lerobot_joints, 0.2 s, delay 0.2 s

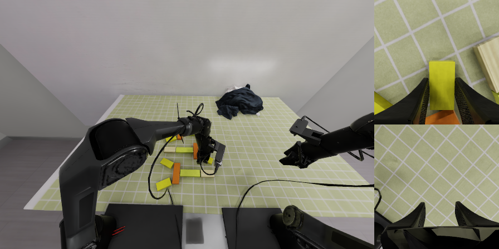R joints -34 72 -46 17 65 -81, 200 -368 116, 18 16 -97, 64 -77 -1, 45. L joints -47 123 -89 -19 56 77, 246 -74 17, -11 -22 -97, -89 45 0, 30. Camera 16 28 504, 68 -1 -73, -1 -100 1
{"right_j1.pos": -34.4, "right_j2.pos": 72.0, "right_j3.pos": -45.7, "right_j4.pos": 16.7, "right_j5.pos": 64.6, "right_j6.pos": -81.2, "right_grip.pos": 45, "left_j1.pos": -47.5, "left_j2.pos": 122.7, "left_j3.pos": -89.1, "left_j4.pos": -18.6, "left_j5.pos": 56.4, "left_j6.pos": 76.7, "left_grip.pos": 31}

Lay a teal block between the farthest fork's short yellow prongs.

{"right_j1.pos": -34.4, "right_j2.pos": 72.0, "right_j3.pos": -45.7, "right_j4.pos": 16.7, "right_j5.pos": 64.6, "right_j6.pos": -81.2, "right_grip.pos": 46, "left_j1.pos": -47.2, "left_j2.pos": 121.1, "left_j3.pos": -90.9, "left_j4.pos": -17.9, "left_j5.pos": 59.7, "left_j6.pos": 75.7, "left_grip.pos": 45}
